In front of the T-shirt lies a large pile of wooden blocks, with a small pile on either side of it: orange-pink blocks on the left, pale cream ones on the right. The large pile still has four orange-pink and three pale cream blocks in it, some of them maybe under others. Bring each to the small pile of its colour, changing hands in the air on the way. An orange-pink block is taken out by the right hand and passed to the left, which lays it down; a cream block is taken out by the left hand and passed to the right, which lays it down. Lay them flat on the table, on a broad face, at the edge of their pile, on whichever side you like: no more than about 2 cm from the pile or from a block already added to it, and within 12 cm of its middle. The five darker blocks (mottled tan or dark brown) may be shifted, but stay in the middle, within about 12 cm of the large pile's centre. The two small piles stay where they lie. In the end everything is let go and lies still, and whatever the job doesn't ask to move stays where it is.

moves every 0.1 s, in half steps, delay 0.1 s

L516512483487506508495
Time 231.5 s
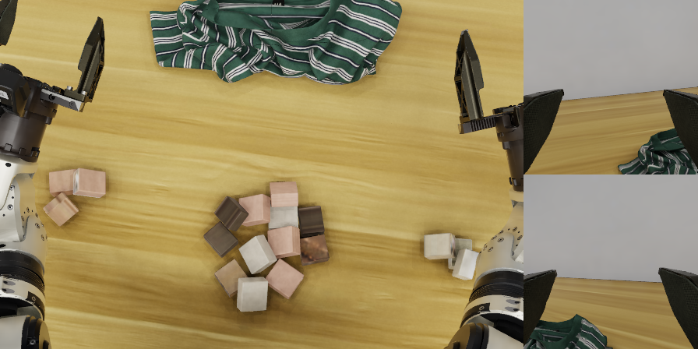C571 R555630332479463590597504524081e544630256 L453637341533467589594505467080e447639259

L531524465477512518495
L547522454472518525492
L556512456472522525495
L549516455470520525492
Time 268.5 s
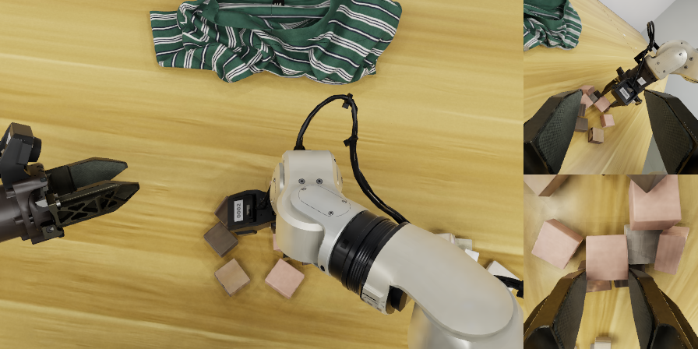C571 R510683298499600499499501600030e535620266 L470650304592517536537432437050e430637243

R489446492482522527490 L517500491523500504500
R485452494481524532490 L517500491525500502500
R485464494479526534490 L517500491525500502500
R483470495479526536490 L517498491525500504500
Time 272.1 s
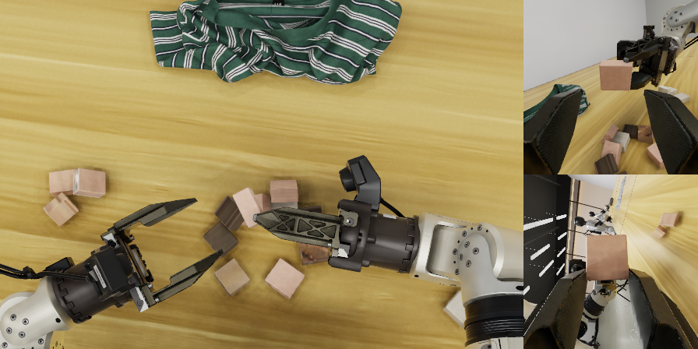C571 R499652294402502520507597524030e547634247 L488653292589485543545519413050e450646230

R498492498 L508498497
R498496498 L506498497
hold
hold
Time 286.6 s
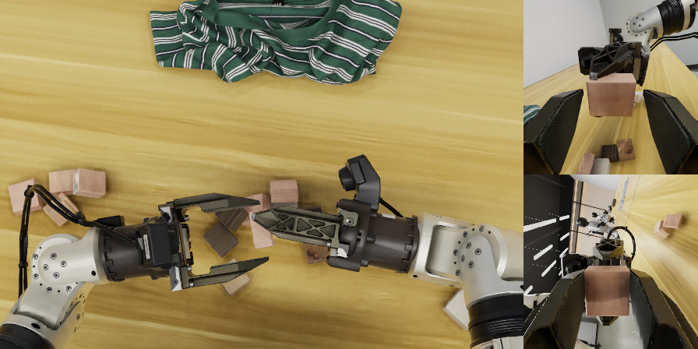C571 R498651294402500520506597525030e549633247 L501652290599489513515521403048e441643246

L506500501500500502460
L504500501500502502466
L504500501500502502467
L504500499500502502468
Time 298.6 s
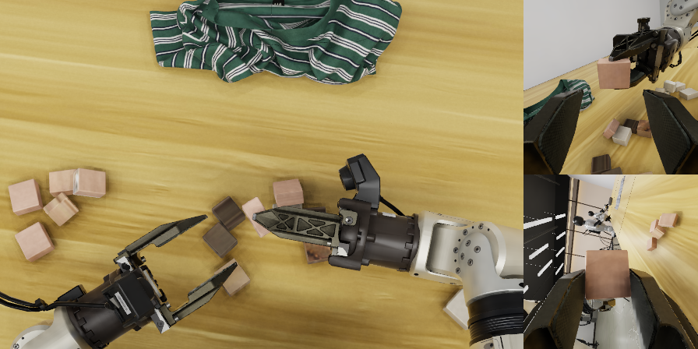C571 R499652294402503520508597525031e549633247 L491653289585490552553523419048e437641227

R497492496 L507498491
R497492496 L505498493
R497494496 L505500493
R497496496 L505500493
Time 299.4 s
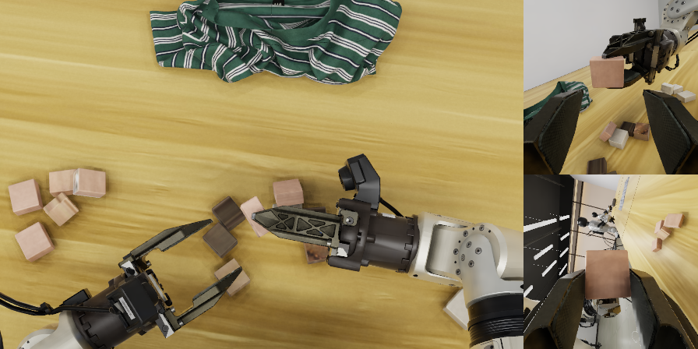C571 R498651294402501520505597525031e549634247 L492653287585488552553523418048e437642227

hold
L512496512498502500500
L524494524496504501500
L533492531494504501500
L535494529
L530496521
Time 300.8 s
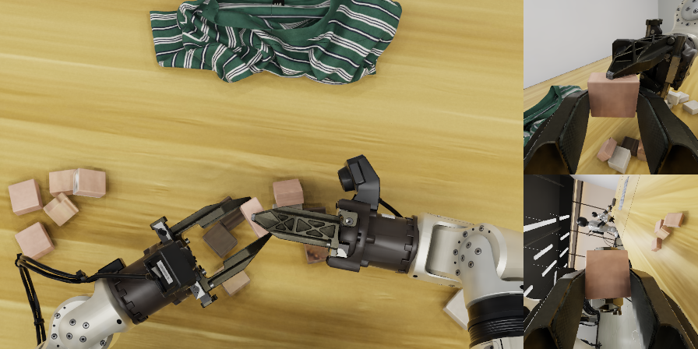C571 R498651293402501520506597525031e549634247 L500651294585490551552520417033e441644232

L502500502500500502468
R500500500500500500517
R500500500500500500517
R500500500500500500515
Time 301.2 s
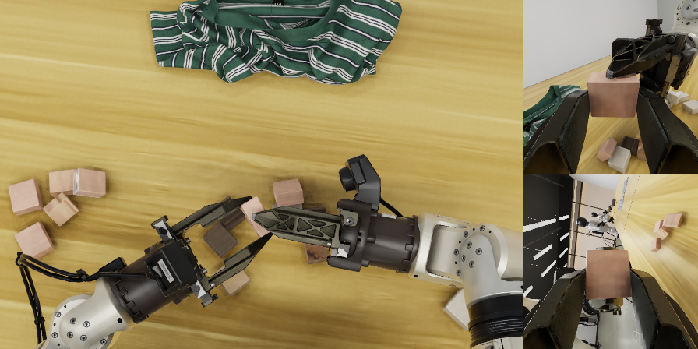C571 R498651294402501520506597524039e549634247 L501652294586490551552520417033e441644232

hold
hold
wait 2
R512502498501502494500 L483504493497502507490
R526502498500502488500 L467508487492502515490
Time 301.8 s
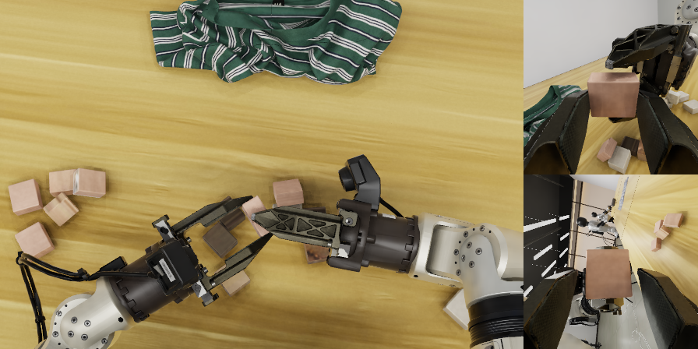C571 R499651293402501520506597524047e549633247 L500651294586491551551520417033e440643232

R529508501501504480500 L458516489488502524490
R525510506500506476500 L457514499484500527490
R516514510499506472500 L459518507483500531490
R514518514499506468500 L457522509479500536490
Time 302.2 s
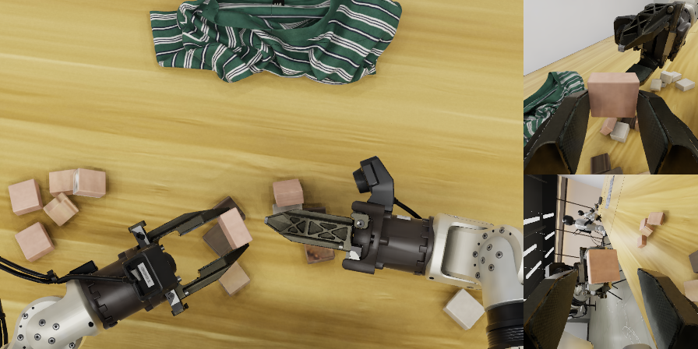C571 R502653293403513522519595524047e551633246 L494654292587507548546523414033e433640230

R511522516498508466500 L453526512478498538490
R509522519500508464500 L453526512478498538490
R507520519500508464500 L453526512478498538490
R507522517500506464500 L454526514478500540490
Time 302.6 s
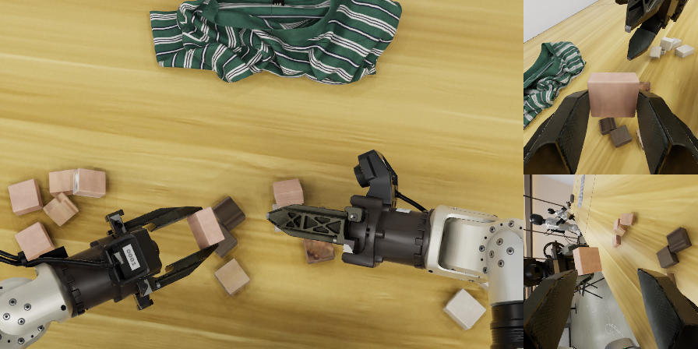C571 R504658296409534525539589522047e551633246 L487658293583532545540522411033e426635232

R507520519500506465500 L454526514478500540490
R507520519500508465500 L452526514478498540490
R507520519500508464500 L449526512480498540490
R505520517500506464500e492496513 L447526513480498540490
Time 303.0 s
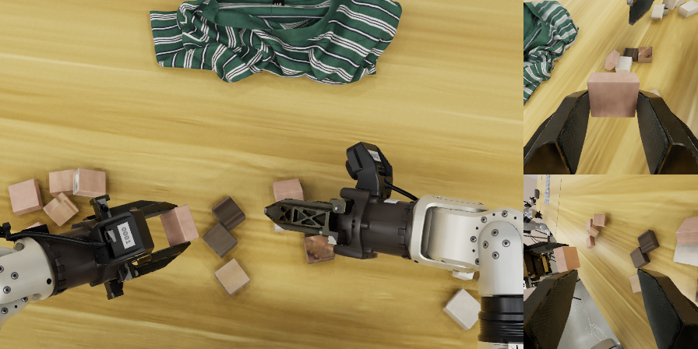C571 R505663298420553528559579519047e549633247 L480663295573556538533520408033e422631238

R509522519500506464500e494492515 L449528510478498540490
R505524517500506465500 L451528508476498540490
R505524517500508464500 L447528509477498542490
R507522519500508464500 L447528509478500542490
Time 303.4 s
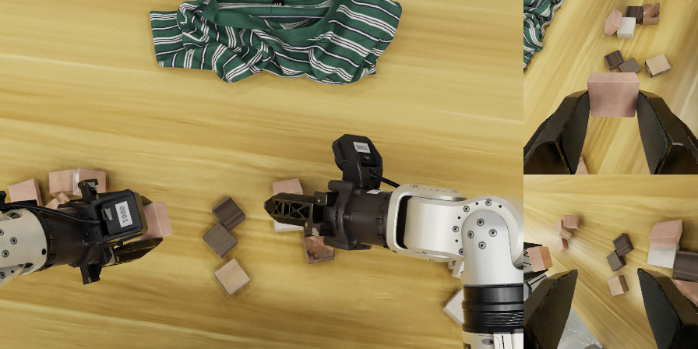C571 R506667301435569530575564516047e546633250 L473666296559575530527516405033e420627246

R507520519500506464500 L443532509478498542490
R509522519500506464500e487492518 L441532510479496544490
R511526516498508462500e487490518 L441528510479496544490
R509526517498508462500 L439528512479496544490
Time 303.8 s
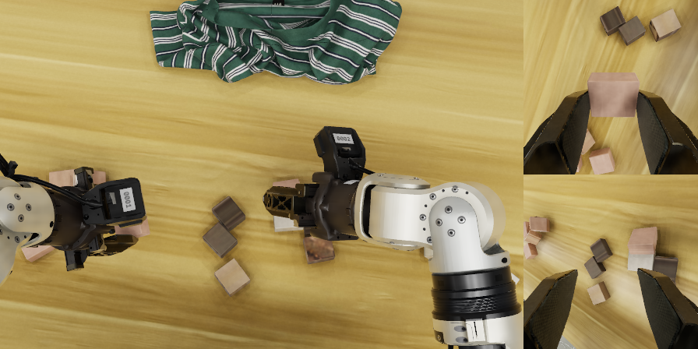C571 R507671304453582532588546513047e542633253 L466671297540590519521511403033e421623255

R505522515498508466500 L439528510480496542490
R508520513499506470500 L447522511484496537490
R512518512499506472500 L457518507487496531490
R510510511501504482500 L469510507493496519490
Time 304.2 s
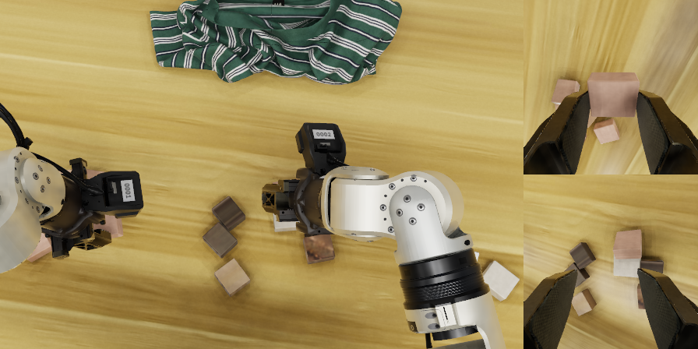C571 R507675306469590532595529509047e538632255 L459675298518598508517504402033e424620262

R508508509502502486500 L473506508494494515490
R506506509502502486500 L478502514496496513490
R506508511501502484500 L477502518496496515490
R506508511501504484500 L474504514497496517490
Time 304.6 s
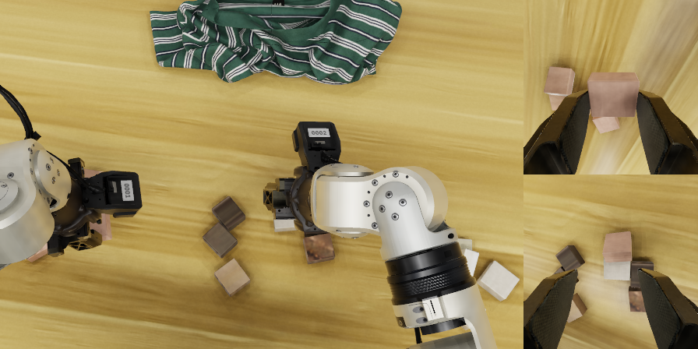C571 R508676307477592533597521508047e537632256 L456677298509600502517501401033e426619265

R506508511501502484500 L476504514497496517490
R506506509502502486500 L478500514498496512490
R505502507502502489500 L484498513499494508490
R503500506501502494500 L490494514503494504490
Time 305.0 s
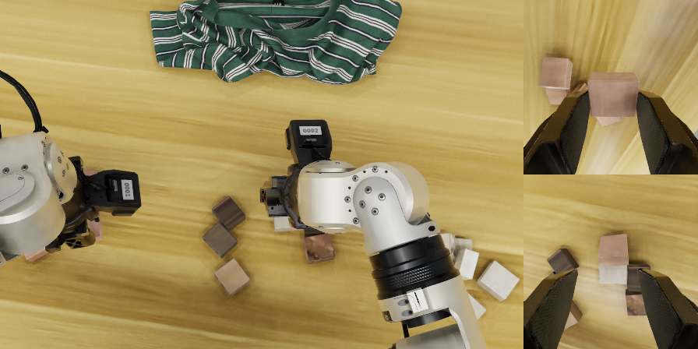C571 R508678308484593532599514507047e535631258 L453678298501600498516498401033e427619267

R501498506 L492492515504494501490
R503498504 L494492515504496501490
R503496506 L494492515504496501490
R501496504 L494492513
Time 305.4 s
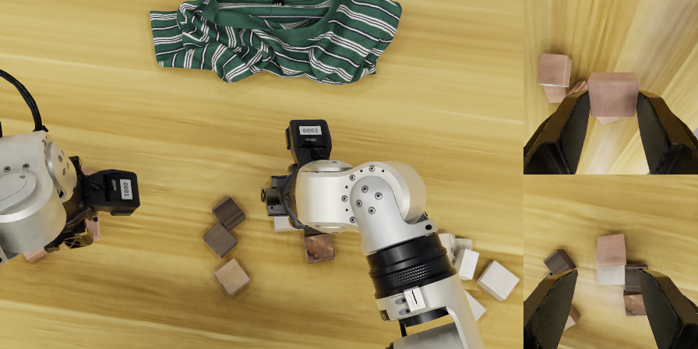C571 R509678308486594532599513506047e534631258 L452679299500600498517498401033e428619268

L497494509
L499496506
L499498504
hold
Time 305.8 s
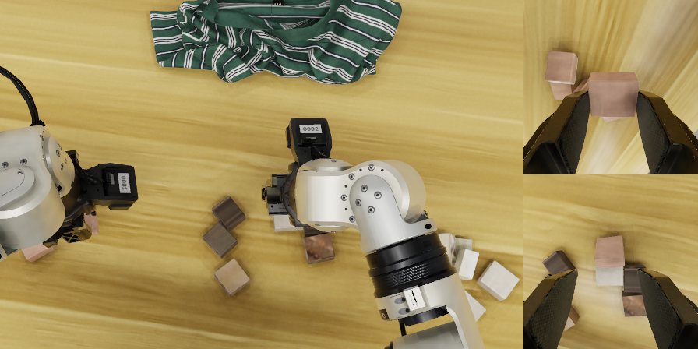C571 R509678308487594533599512506047e534631258 L452678300500600499518500402033e428618268

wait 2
R501514504500488502500 L502522498497500496490
R501528508502478502500 L502544498495500493490
R502540510500476500500 L503556495494500491490
R501546508498482498500 L503556493494500491490
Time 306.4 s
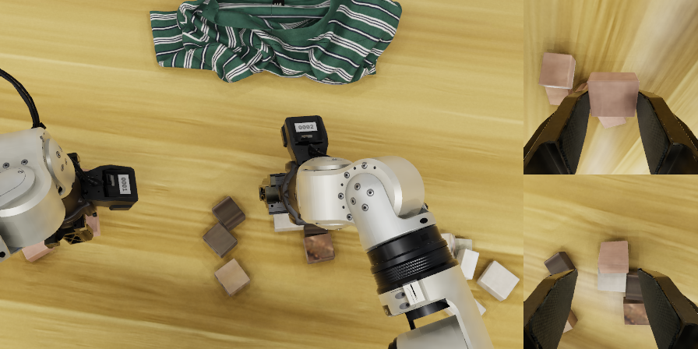C571 R508680309482593533598513514047e535629259 L452682300502600498518498402033e429620267

R501546508498490498500 L503548495495500495490
R503544508 L503542495495500497490
R501534506 L501532494
R503526506 L498526490
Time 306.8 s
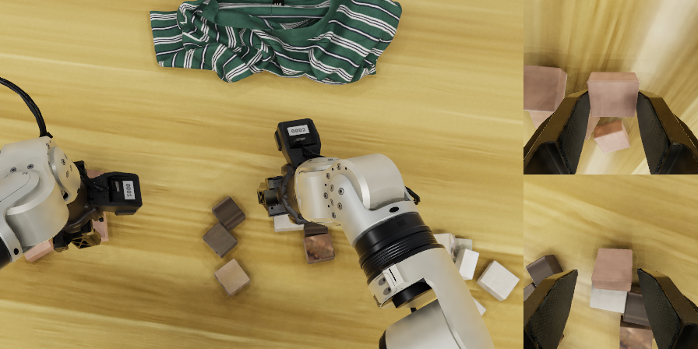C571 R507687311480593531597513521047e533627262 L452689300505600497519496402033e431624267

R505516503 L501518492
R506512501 L503514491
R506506499500500498460 L502512489498502498514
R504504499500500498460 L502510489498502498511
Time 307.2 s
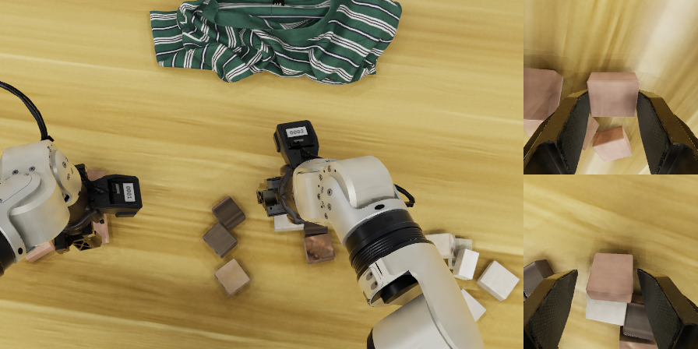C571 R507689312481593531597513520040e531626263 L452691300505600497519496402034e432625267

R502502500500500500467 L502508489498502498509
R504502497498500500469 L501506492
R502502498498500500469 L501506492
R504502497498500498469 L500506490
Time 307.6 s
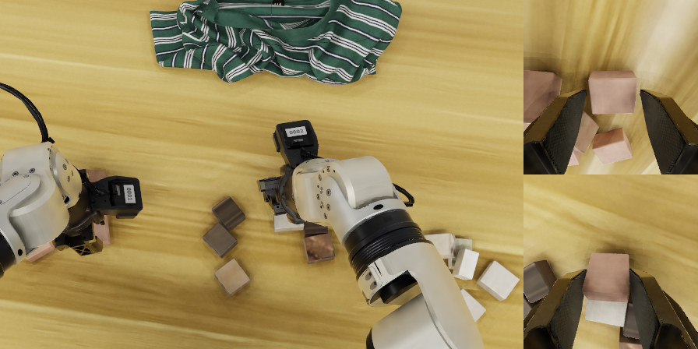C571 R507689312481593532597513521032e531626263 L452692300505600497518496402043e432625266

R504478497498500502490 L501478494499498496500
R502452498499502508490 L501450496503498491500
R493434497499502520490 L508432497509496482500
R485428496499502531490 L519432495514496475500
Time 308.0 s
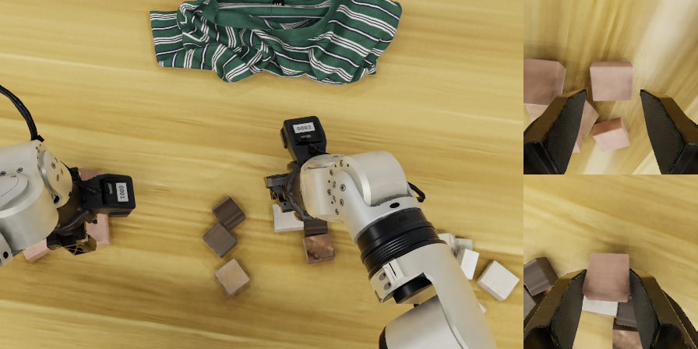C571 R509685312480593531597514520032e534626262 L451687300507600499519497402043e428623265

R486438490498502539490 L533440493519494467500
R484444488499504545490 L542444497522492462500
R481454485500504549490 L546454499525490457500
R479458485500504549490 L549458502527490457500
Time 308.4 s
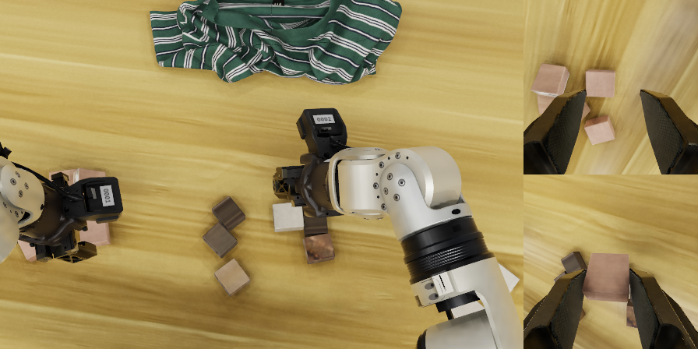C571 R507675309459586531591537517032e541628259 L456678296528596509525502403043e421621256

R479462485500502551490 L551458502529492457500
R484462486500504551490 L549458502530492459500
R484462486500504551490 L549458500532492458500
R484460488500506551490 L549458500529490457500
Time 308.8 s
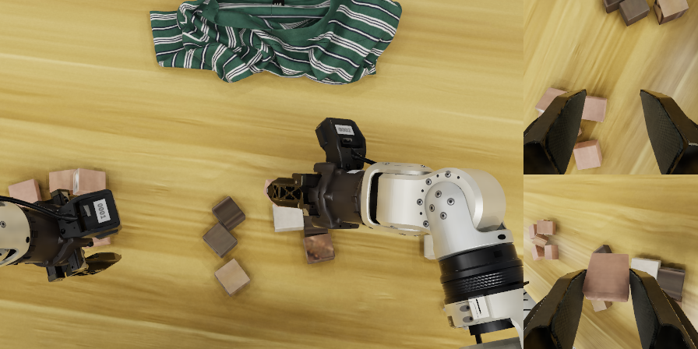C571 R505672306441575530580558515032e545629255 L462674295546586523531508405043e418623247

R484460488500504551490 L549456500529492457500
R486460488502506550490 L549456500529492457500
R490460487502506548490 L548460494530492459500
R490462487500506549490 L545460493530490459500
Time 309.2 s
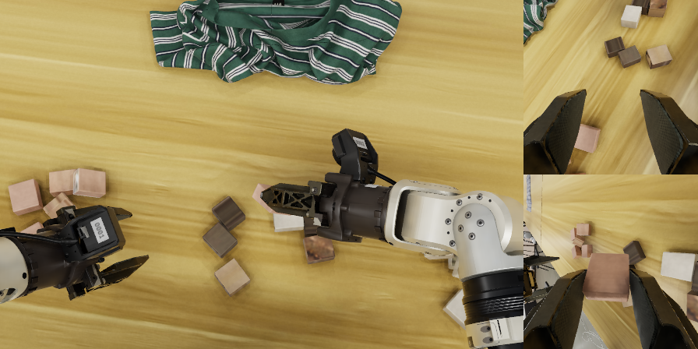C571 R503667303423556531562578512032e548631251 L470669293563568538540514409043e419627237

R490458489500506551490 L545460491530492459500
R492462489500506551490 L543462491528492459500
R496462488500508549490 L539466490526492461505
R496462488500508549490 L542468485526492459505
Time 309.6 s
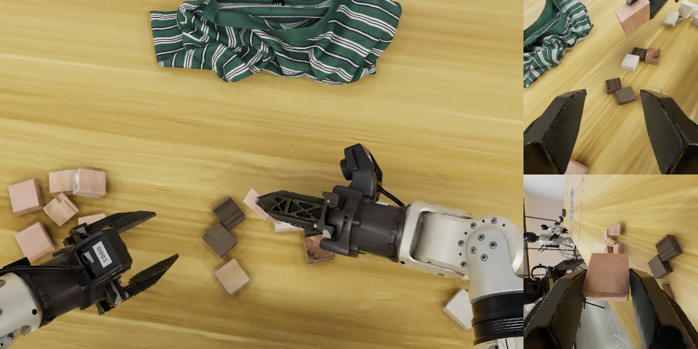C571 R501662300411533532538592510032e549633247 L477663293574543552550517415044e423631228

R496462488500508549490 L543472479524492460500
R496462488500508549490 L543472477524494460500
R496466488500506547490 L541474477522494464500
R498470490499506541490 L537478478519496468500
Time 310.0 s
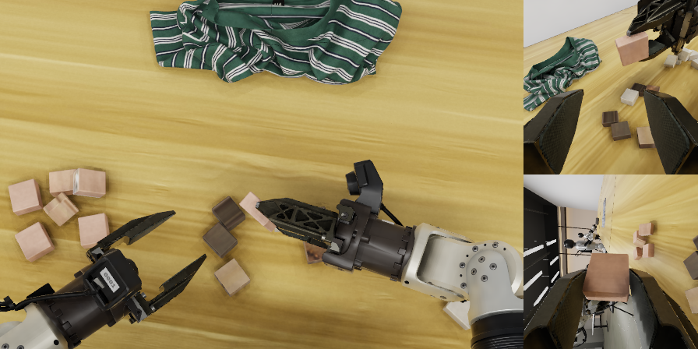C571 R500657297407509535513599509032e549635244 L484658291577516562560516421048e429636223

R498476490499504533490 L533482478514496473500
R499484494500504522490 L521490480507500483500
R499486496499504518490 L519490483508500485500
R499488496499504518490 L520490485508500485500
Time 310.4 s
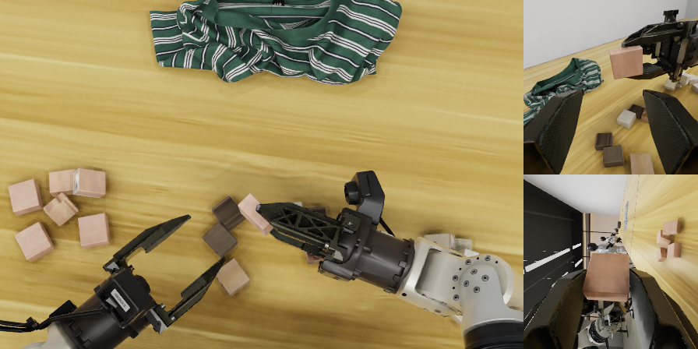C571 R499654296407494537497600508032e548636243 L488656290576501565564515425048e435639221

R501486494499504520490 L522488484507500483500
R501484494499504520490 L522488484507500483500
R501486494499504520490 L524488484507500483500
R499486496499502518490 L522490484506500485500
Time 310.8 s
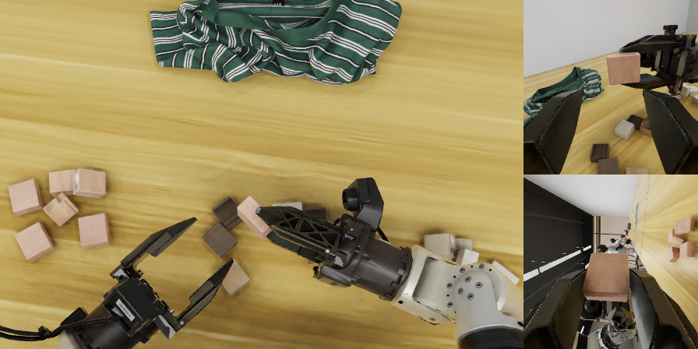C571 R499652294409485538487599508032e547637242 L490654289574491566567514427048e438640221

R500490498500502512490 L516492487503502491500
R502496500499502506490 L510494488
R502494502 L511496490
R502496500 L511496490
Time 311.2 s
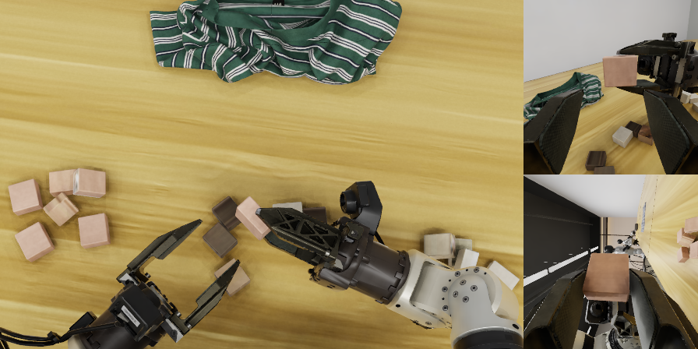C571 R498651294410481538482598508032e546638242 L491653288573487567568513428048e440641221

R502496500 L511496490
R502496502 L511496490
R500496502 L507496493
L505496495
L501498496
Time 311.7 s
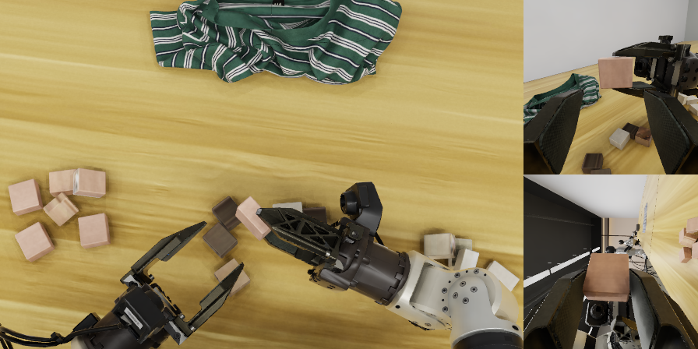C571 R498651294410480539481598507032e546638242 L492653288574486566567513427048e440641221

hold
hold
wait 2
L514498510496508501500
L526494522492518499500
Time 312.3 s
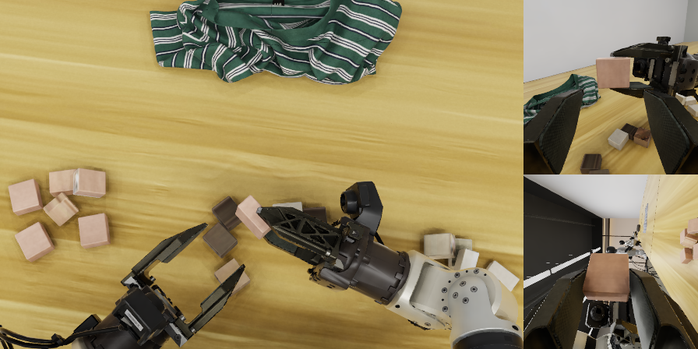C571 R499651294410479539481598508032e546638242 L492653287574486565567512427048e440641222

L531494527490520500500
L529496528490516502500
L526498520494508501500
L521500519
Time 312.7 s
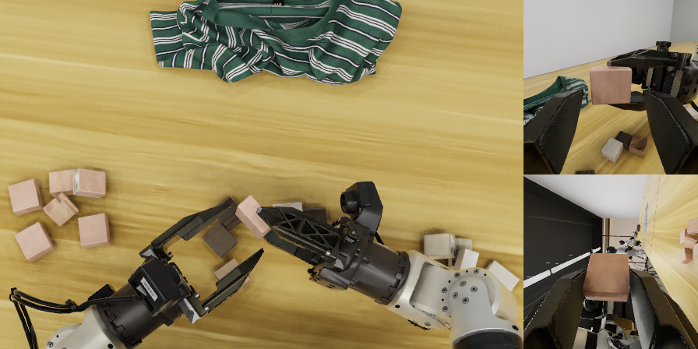C571 R499651294410479539481598508032e546638242 L497651291580489558559509420048e439642227

L514500512
L510502509
L505502505498500502460
L503500506500500502460
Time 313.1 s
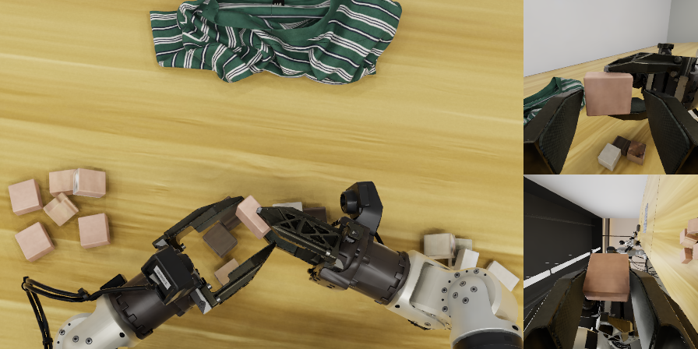C571 R499651294410479539481598508032e546638242 L499651293581489558559508420041e441643229

L504500501500502502466
L502500502500502500467
L502500502500502500467
R500500500500500500517
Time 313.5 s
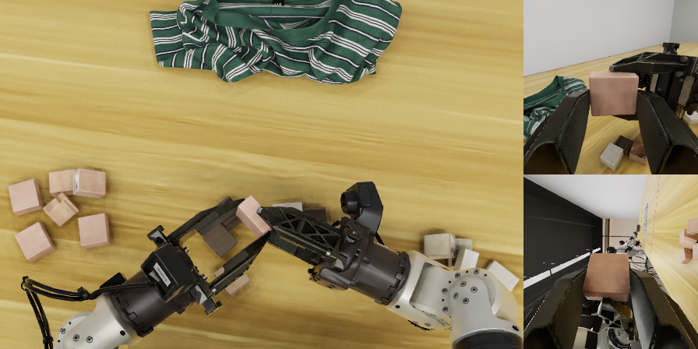C571 R499651294410479539481598508032e546638241 L499651294580490559560508420034e441643229

R500500498500500500517
R500500498500500500514
hold
hold
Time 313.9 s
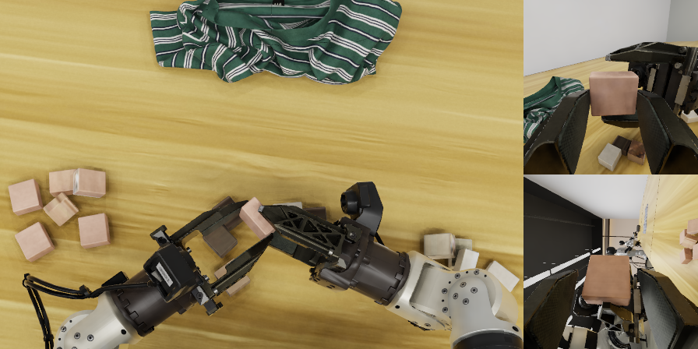C571 R499651294410479539481598508047e547638241 L500652293581490557558508419034e440643229

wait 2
R512502496503500495500 L485504496497502509490
R523504492505502493500 L470508491493504517490
R533504491508504487500 L459514497488506526490
R535504492511506482500 L457516507484506529490
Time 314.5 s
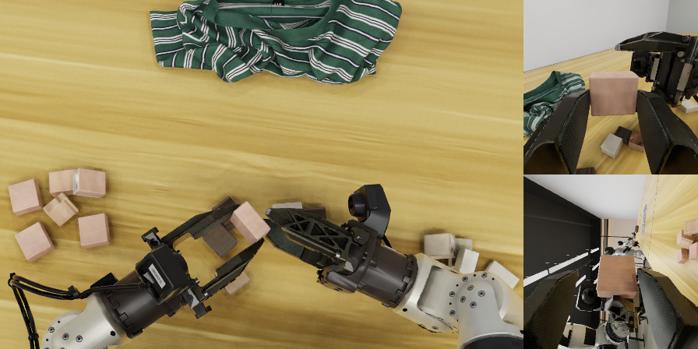C571 R501651293410481539483598509047e548637240 L497653292583497556556510418034e437642229

R536500498515508479500 L459520521481506533490
R536500500515508479500 L458526527480506538490
R537498502517508477500 L459526533480506540490
R539498502516508475500 L457528533480506540490
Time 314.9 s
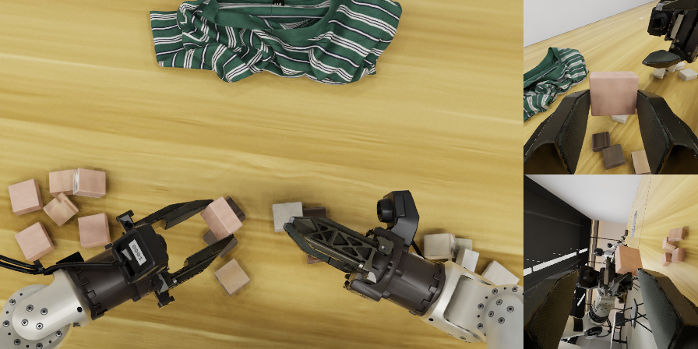C571 R507651292410488542494598517047e552637236 L490657295584521551549513414034e429637232

R539498504518510475500 L455528534478506540490
R541498505518510475500 L453528534478504542490
R542496507518510475500 L453528532478504542490
R541496505518510475500 L453530532478506542490
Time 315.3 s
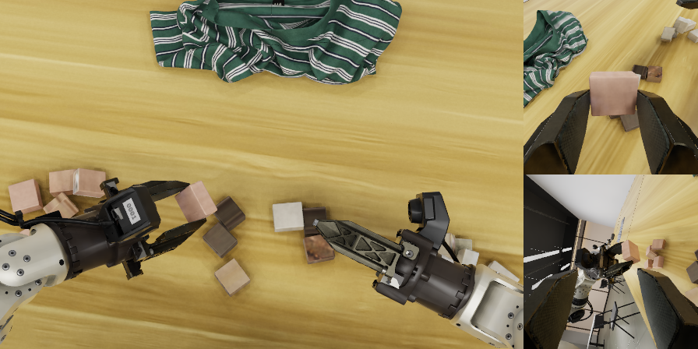C571 R513651292411496545509596526047e555635232 L484662301578547542541514410034e425633242

R541498505518510475500 L454532530478506542490
R543496505518512473500 L448538531477504544490
R544496507518512473500 L446534531477504544490
R544494507518510473500 L444536531477504544490
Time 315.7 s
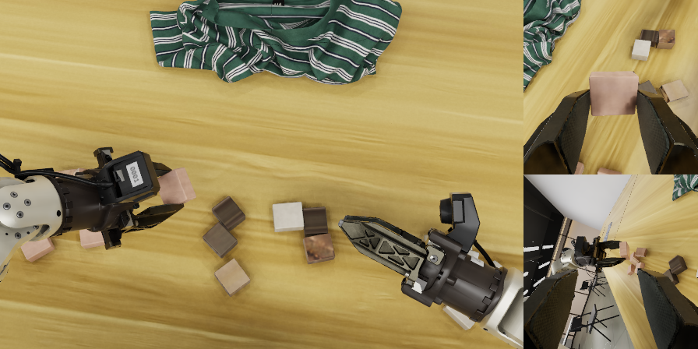C571 R519650292414504550523591534047e558633229 L478667306566569531532511406034e424628252

R546494507518510473500 L442536532477504544490
R545496505518512473500 L440536530479504546490
R531498505513508482500 L455522524487500531490
R530496507513508482500 L460520519488500528490
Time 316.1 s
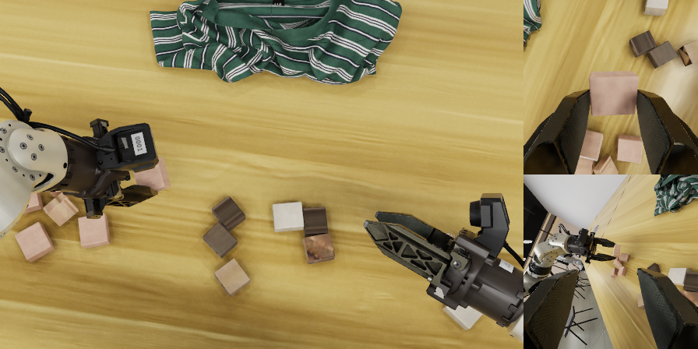C571 R526650293417510555537584540047e561631226 L471672310548586518524507403034e427624263

R531498505511508482500 L465516522488500526490
R533496505511508482500 L462512528490500528490
R525498504508506487500 L471508521495498517490
R523498504506504489500 L472506517496498515490
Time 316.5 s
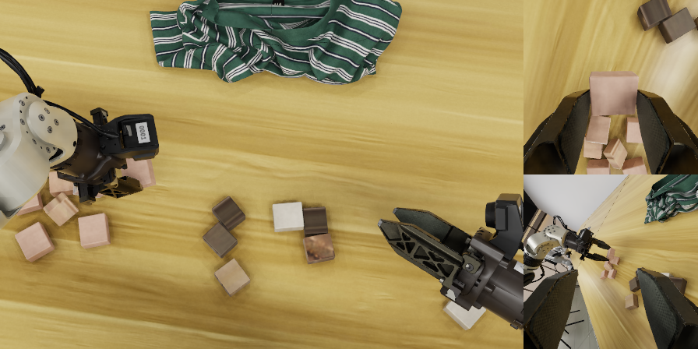C571 R529649293420513558545578544047e562630224 L466676313535593510521503402034e431622268

R521498503506504489500 L481500519496500513490
R523500502506504489500 L480498524496500515490
R523498502508506489500 L477500522496500515490
R523498502506506489500 L477502520498500514490
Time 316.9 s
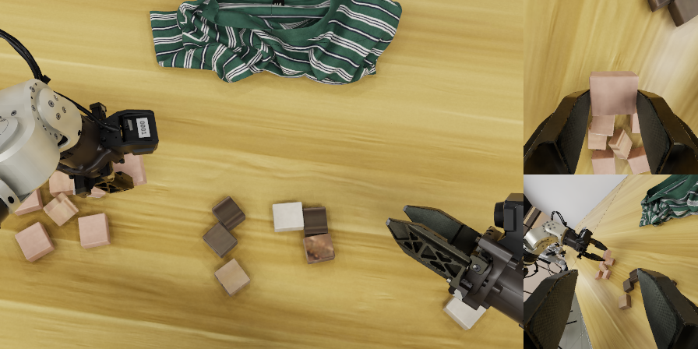C571 R531649294421515560549575545047e562629224 L464678314528596505519500402034e434621271

R523498502506504489500 L479500522498500512490
R519498503504504489500 L483498519500500510490
R514500502505504493500 L488494516
R512500502503502495500 L490490512
